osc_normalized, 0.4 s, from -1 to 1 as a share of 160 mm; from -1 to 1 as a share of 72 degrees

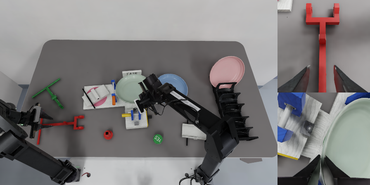R 345 -19 98, 17 38 -91, 82 46 35, 4. L 238 442 60, 6 -61 -79, -99 -11 0, 32. Camera 16 7 896, 43 -1 -90, 1 -100 1

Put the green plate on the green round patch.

[-0.004, -0.001, -0.199, 0.000, -0.003, 0.001, 1.00, 0.000, 0.000, 0.000, 0.000, 0.000, 0.000, 0.24]
